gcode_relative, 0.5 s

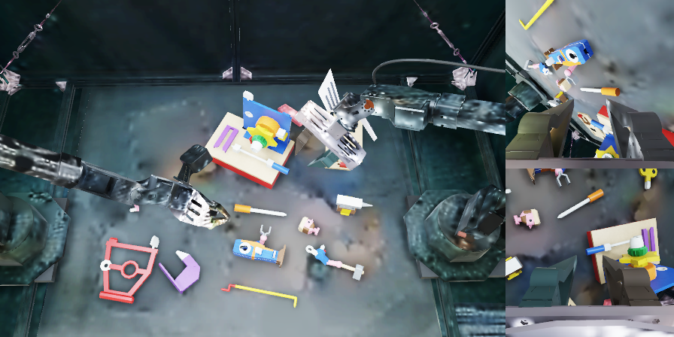R 125 -140 150, -2 44 -90, 60 72 34, 32. L 29 34 85, 8 -72 -69, 59 59 -55, 39. Camera -313 -21 961, 45 -1 -89, -1 -100 1

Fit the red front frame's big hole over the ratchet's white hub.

T1 G91 G1 X6.6 Y5.4 Z-15.2 A-3.7 B10.3 C-17.3 S32.5
T2 G91 G1 X-31.6 Y50.7 Z-1.2 A8.7 B17.0 C5.1 S39.8
